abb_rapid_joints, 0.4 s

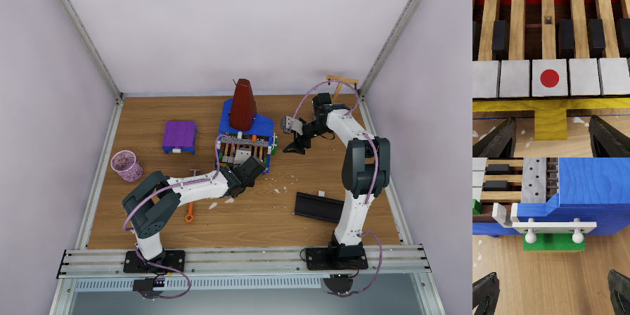R joints 4 117 91 -54 -41 -75, 413 -168 110, 9 66 -75, 99 -13 0, 81. L joints -55 104 63 -19 -28 -39, 306 6 74, 64 -10 -76, -14 -99 1, 54. Camera -146 26 968, 50 0 -87, -1 -100 -1
T_ROB_R: MoveAbsJ [3.8,117.0,90.8,-53.8,-41.0,-75.4], vmax, fine, tool0;
T_ROB_R: g_MoveTo 81.4;
T_ROB_L: MoveAbsJ [-54.9,103.7,63.3,-19.1,-28.1,-39.0], vmax, fine, tool0;
T_ROB_L: g_MoveTo 54.3;

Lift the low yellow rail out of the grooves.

T_ROB_R: MoveAbsJ [3.9,117.5,90.8,-53.7,-40.9,-75.2], vmax, fine, tool0;
T_ROB_R: g_MoveTo 81.7;
T_ROB_L: g_MoveTo 12.1;
